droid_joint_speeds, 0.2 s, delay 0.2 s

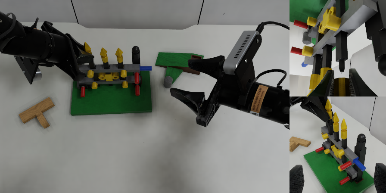R joints 7 83 -31 -73 -53 39, 299 -94 235, 48 83 -29, 87 -50 0, 69. L joints -10 99 -64 -49 38 -100, 391 127 181, 37 -53 -76, 83 55 2, 13. Camera 11 -14 700, 47 0 -89, 1 -100 0

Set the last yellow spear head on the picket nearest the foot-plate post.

[0.00, 0.00, 0.00, 0.00, 0.00, 0.00, 0.30, 0.00, 0.00, -0.02, 0.02, 0.01, -0.02, 1.00]
